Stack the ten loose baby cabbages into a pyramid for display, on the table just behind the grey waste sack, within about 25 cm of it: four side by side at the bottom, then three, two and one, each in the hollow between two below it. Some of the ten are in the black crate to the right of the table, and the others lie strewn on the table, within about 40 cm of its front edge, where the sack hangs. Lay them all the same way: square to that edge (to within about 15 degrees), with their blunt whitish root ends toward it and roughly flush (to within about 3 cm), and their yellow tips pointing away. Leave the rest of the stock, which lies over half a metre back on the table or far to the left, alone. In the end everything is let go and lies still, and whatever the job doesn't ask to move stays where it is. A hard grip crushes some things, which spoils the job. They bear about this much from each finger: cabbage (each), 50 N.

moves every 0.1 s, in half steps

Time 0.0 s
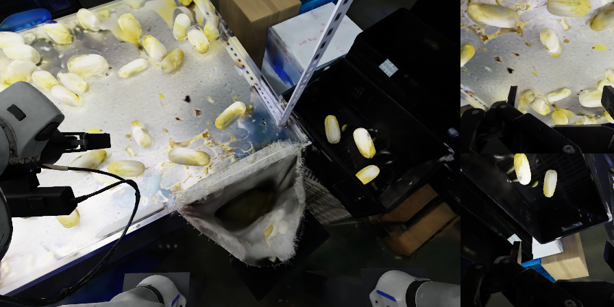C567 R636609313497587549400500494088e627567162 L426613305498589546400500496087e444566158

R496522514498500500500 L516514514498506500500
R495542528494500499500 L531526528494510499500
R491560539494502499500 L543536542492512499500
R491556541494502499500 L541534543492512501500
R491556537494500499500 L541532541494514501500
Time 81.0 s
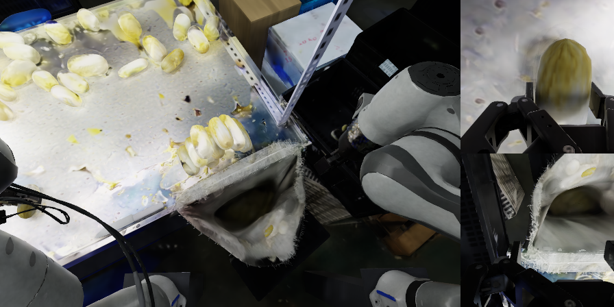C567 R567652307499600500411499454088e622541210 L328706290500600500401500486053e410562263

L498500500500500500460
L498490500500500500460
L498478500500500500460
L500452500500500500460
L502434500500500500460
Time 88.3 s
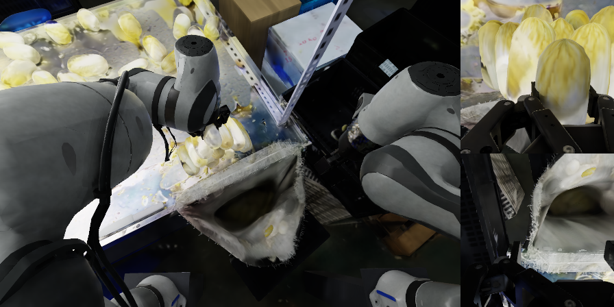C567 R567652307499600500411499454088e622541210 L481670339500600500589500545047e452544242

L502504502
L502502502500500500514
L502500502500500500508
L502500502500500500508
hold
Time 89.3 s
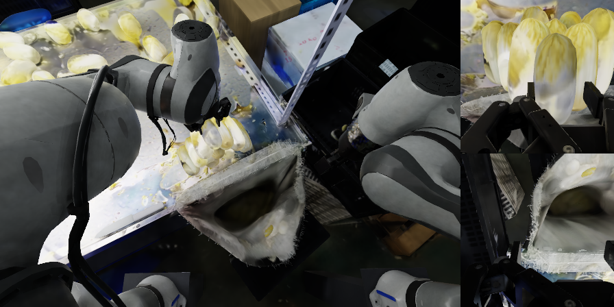C567 R567652307499600500411499454088e622541210 L482660340500600500589500545055e450542238

L498398498
L498392498498500500533
L499394496498500500533
L498442498500500502531
L500486498500500502522
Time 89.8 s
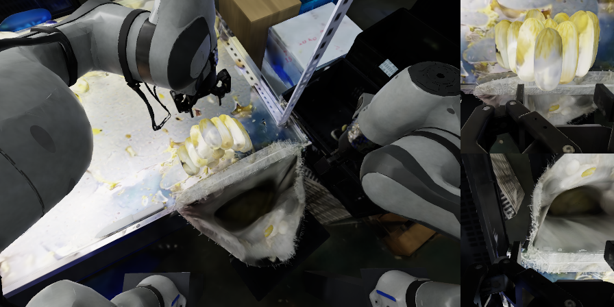C567 R567652307499600500411499454088e622541210 L482637339500600500589500545079e446540229

L500514498500500500513
L500504502
hold
hold
hold
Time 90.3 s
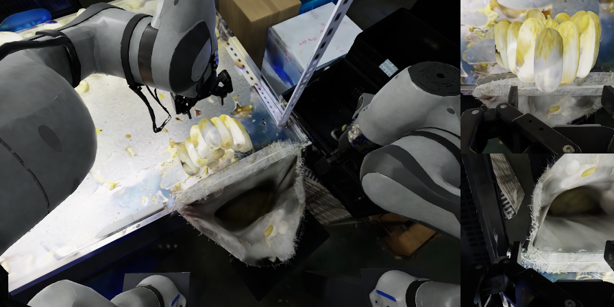C567 R567652307499600500411499454088e622541210 L482638339500600500589500545087e446541230

hold
hold
hold
hold
hold
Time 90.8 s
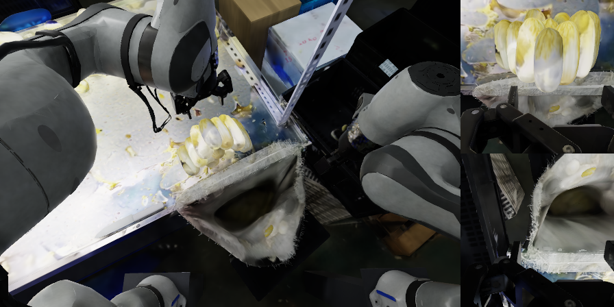C567 R567652307499600500411499454088e622541210 L482638339500600500589500545087e446541230

hold
hold
hold
hold
hold
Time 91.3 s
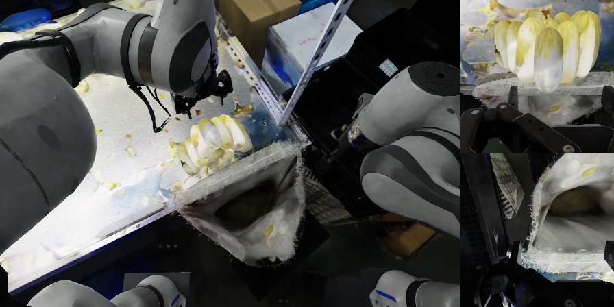C567 R567652307499600500411499454088e622541210 L482638339500600500589500545087e446541230

done
